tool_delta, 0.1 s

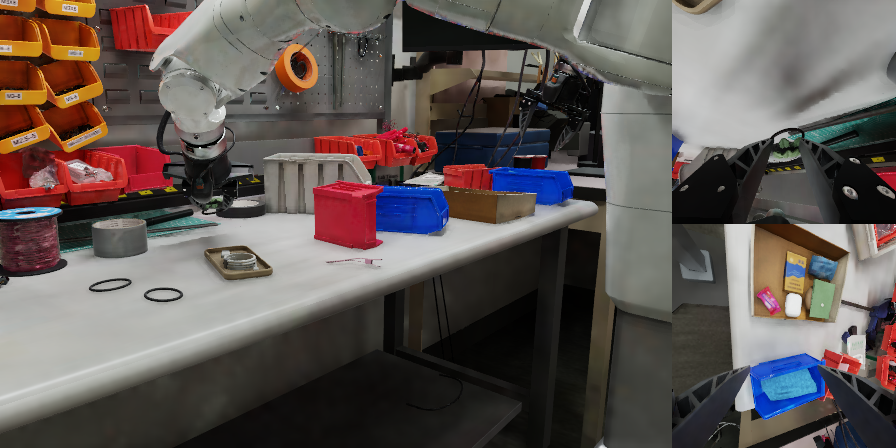R 475 78 1335, -27 94 21, -72 -34 61, 82. L -218 174 1010, -7 74 67, -100 -3 -7, 29. Camera 239, 0 20 98, 100 0 0

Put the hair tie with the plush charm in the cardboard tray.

R500500500500500500501 L498500498500500500490
